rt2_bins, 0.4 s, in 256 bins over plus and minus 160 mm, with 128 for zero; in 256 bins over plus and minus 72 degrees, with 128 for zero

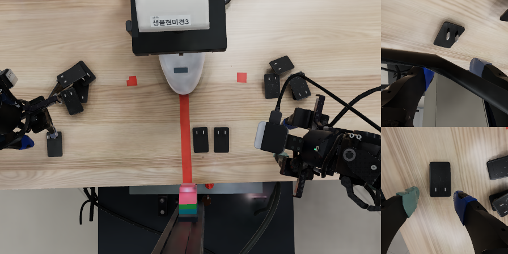R 165 -171 51, 15 32 -94, 97 -25 7, 40. L 177 266 57, -31 -18 -93, 41 -91 4, 40. Camera 154 -29 714, 6 3 -100, -2 -100 -3

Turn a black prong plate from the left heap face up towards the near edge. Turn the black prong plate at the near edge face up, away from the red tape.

0 125 112 127 164 122 127 154 143 129 132 111 118 185 97
